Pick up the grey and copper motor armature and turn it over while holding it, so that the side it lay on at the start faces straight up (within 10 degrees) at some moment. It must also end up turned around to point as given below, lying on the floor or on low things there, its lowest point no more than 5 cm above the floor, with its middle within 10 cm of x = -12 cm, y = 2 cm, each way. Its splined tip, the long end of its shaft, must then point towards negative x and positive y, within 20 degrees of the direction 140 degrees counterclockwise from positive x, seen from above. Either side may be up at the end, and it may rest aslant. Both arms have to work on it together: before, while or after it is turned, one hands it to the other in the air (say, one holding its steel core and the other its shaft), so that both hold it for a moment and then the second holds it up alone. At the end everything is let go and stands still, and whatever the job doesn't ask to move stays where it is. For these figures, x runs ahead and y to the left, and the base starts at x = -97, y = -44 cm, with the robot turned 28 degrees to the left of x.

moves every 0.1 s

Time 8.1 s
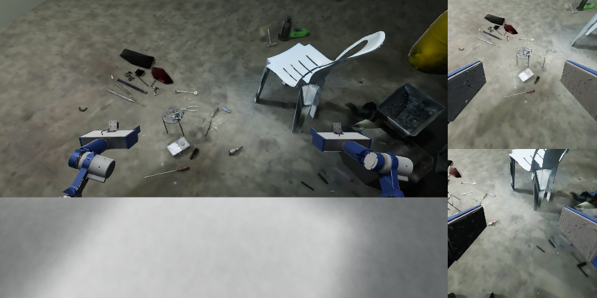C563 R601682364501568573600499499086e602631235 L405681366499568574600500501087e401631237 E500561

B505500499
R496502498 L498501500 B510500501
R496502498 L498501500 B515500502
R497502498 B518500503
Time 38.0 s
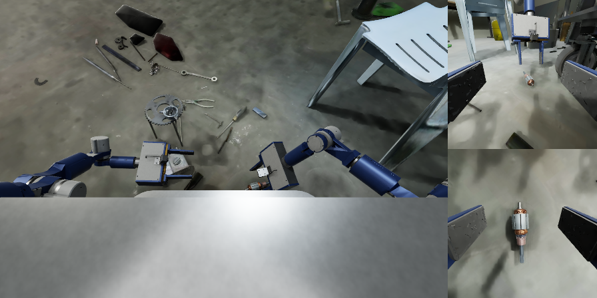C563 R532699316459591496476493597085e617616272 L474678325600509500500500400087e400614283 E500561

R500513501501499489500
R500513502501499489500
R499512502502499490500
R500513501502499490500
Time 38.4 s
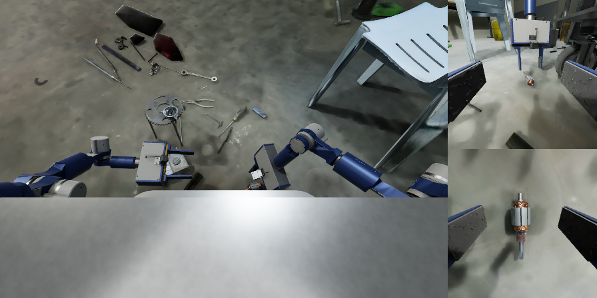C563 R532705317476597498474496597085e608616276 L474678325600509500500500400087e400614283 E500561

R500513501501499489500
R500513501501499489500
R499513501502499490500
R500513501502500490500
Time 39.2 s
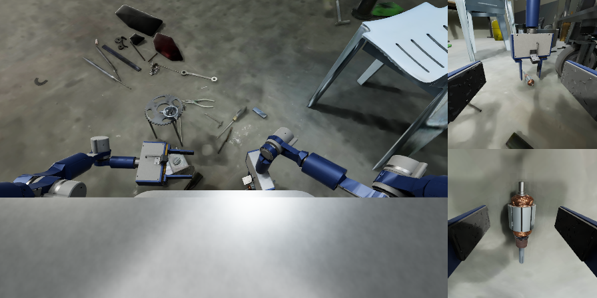C563 R532716317499600500472500596075e590615280 L474678325600509500500500400087e400614283 E500561

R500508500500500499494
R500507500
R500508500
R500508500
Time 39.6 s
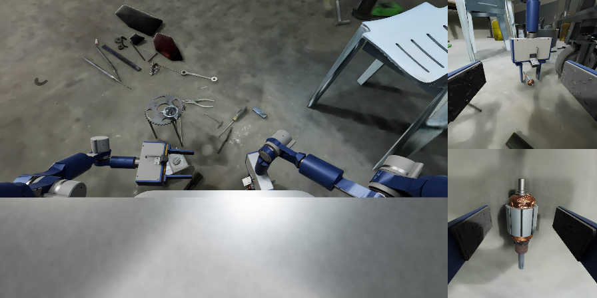C563 R533719317500600500472500596072e588615279 L474678325600509500500500400087e400614283 E500561

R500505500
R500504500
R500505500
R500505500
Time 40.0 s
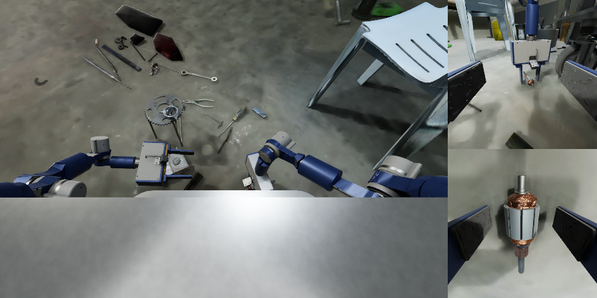C563 R533721317500600500472500596072e587615279 L474678325600509500500500400087e400614283 E500561

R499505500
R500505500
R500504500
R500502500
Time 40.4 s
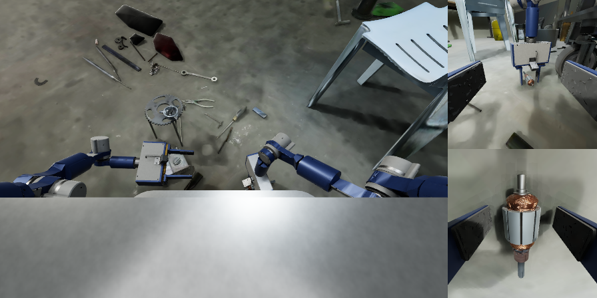C563 R533723317500600500472500596072e586615279 L474678325600509500500500400087e400614283 E500561

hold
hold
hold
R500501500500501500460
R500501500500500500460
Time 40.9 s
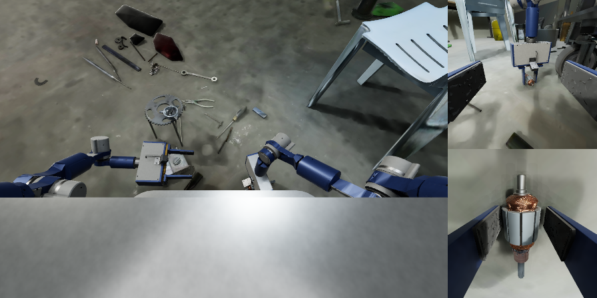C563 R533723317500600500472500596043e586615279 L474678325600509500500500400087e400614283 E500561

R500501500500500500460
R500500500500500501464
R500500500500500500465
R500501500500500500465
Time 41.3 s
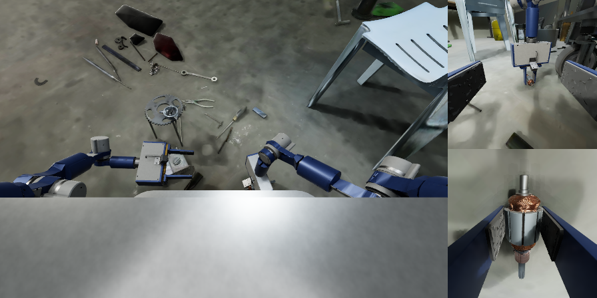C563 R533723317500600500472500596036e587615279 L474678325600509500500500400087e400614283 E500561

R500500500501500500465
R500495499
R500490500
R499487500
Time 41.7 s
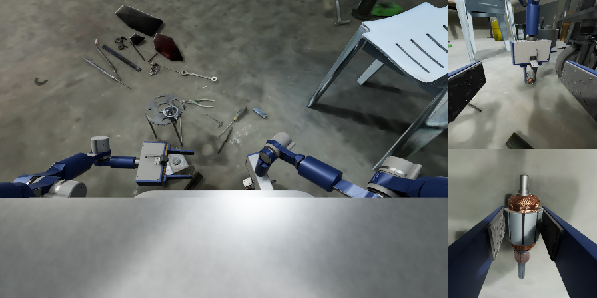C563 R533721317501600500472500596036e588616279 L474678325600509500500500400087e400614283 E500561

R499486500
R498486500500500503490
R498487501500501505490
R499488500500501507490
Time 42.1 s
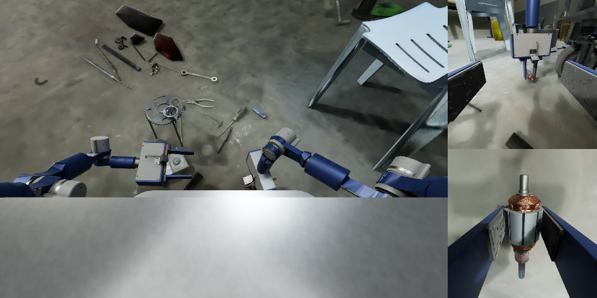C563 R532715317495600500473498596036e594616279 L474678325600509500500500400087e400614283 E500561

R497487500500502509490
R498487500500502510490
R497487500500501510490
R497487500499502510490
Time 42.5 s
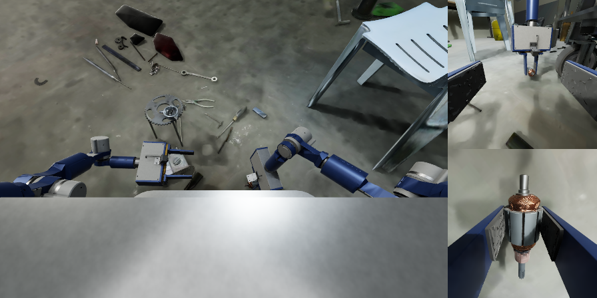C563 R531709317481598500476495597036e603617276 L474678325600509500500500400087e400614283 E500561

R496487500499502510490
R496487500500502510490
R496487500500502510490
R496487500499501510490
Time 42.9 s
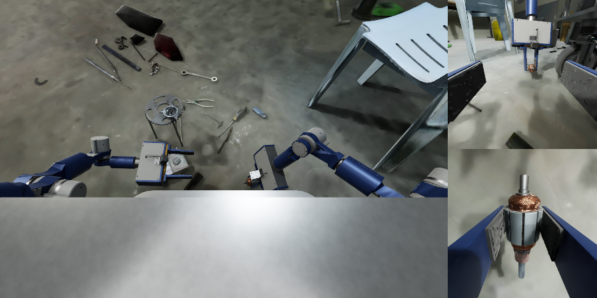C563 R529704317467594500479493598036e611617273 L474678325600509500500500400087e400614283 E500561

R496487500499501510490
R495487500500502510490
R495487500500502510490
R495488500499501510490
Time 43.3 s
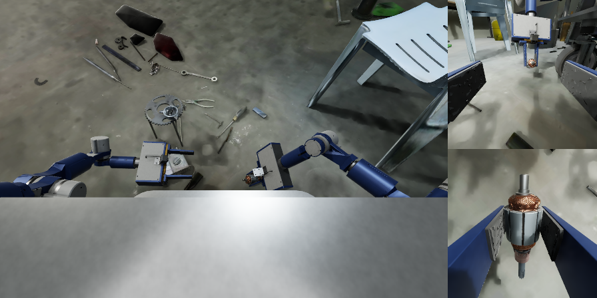C563 R527698317453588500483490598036e617618270 L474678325600509500500500400087e400614283 E500561

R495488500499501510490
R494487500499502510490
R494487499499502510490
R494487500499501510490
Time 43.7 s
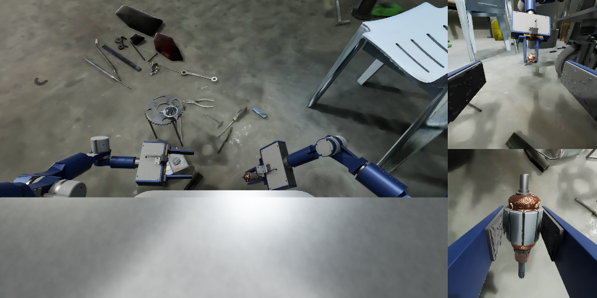C563 R525693318441580500486489598036e620618266 L474678325600509500500500400087e400614283 E500561

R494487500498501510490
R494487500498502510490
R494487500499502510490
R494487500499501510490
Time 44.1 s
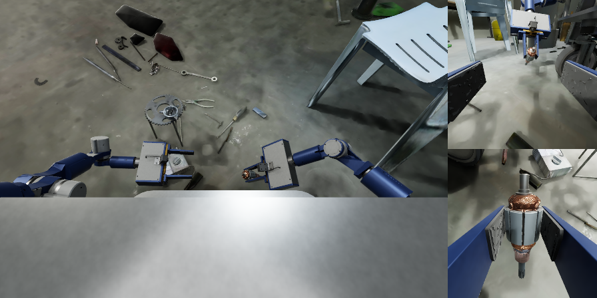C563 R523688318431572501489489599036e622619263 L474678325600509500500500400087e400614283 E500561

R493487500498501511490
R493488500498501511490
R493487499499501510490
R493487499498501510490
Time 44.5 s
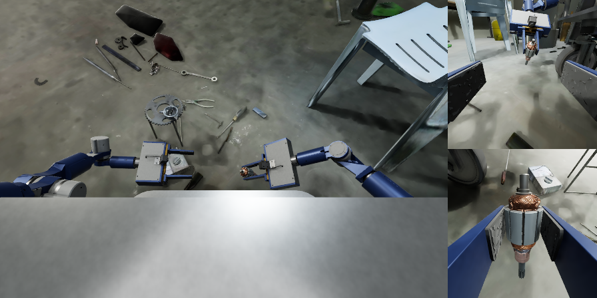C563 R520682319420559501493489599036e621620260 L474678325600509500500500400087e400614283 E500561

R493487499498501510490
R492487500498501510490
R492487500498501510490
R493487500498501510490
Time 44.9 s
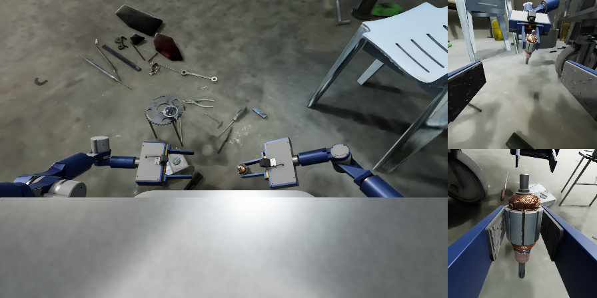C563 R517677319412547501496491600036e619622258 L474678325600509500500500400087e400614283 E500561

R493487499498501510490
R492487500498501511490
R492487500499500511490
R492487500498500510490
